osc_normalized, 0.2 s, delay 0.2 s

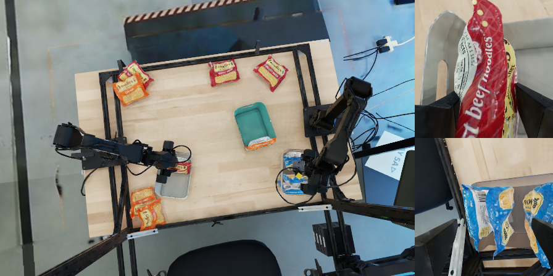R -231 -302 164, -23 24 -94, 91 -28 -30, 79. L -100 195 58, -20 -53 -82, -95 31 3, 42. Camera -209 74 1448, 15 -2 -99, -15 -99 0

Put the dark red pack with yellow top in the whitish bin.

[0.000, 0.000, 0.000, 0.000, 0.000, 0.000, -1.00, 0.016, 0.044, 0.033, 0.010, -0.001, -0.002, -0.13]
